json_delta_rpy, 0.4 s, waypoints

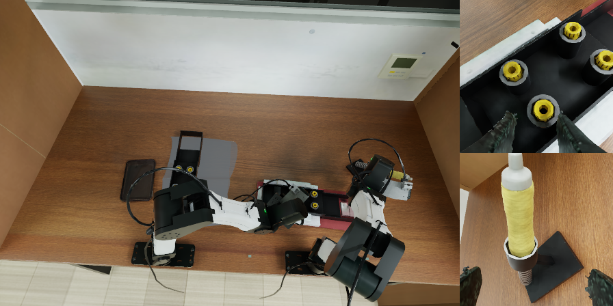R 260 -467 146, 46 -69 -55, -76 1 -65, 76. L 180 -167 87, 57 -50 -65, -68 -74 -3, 32. Camera -145 38 925, 52 1 -85, 5 -100 2

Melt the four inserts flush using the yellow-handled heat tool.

{"right": {"position": {"x": 5.8, "y": -3.5, "z": 11.4}, "rotation": {"roll": -0.3, "pitch": -2.2, "yaw": -1.3}, "grip": 0.80}, "left": {"position": {"x": -4.7, "y": 20.4, "z": 39.6}, "rotation": {"roll": -13.3, "pitch": -9.5, "yaw": -11.6}, "grip": 0.66}}
